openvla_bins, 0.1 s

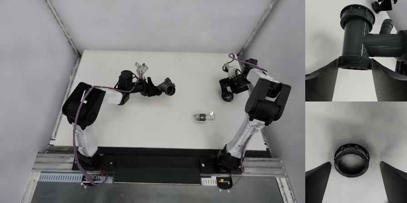R 462 -47 965, -10 18 98, 94 -30 15, 88. L 23 -63 896, 90 -20 40, 44 20 -88, 57. Camera 846, 0 -49 -87

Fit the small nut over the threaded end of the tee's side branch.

128 127 127 129 127 128 255 128 128 128 128 128 128 49
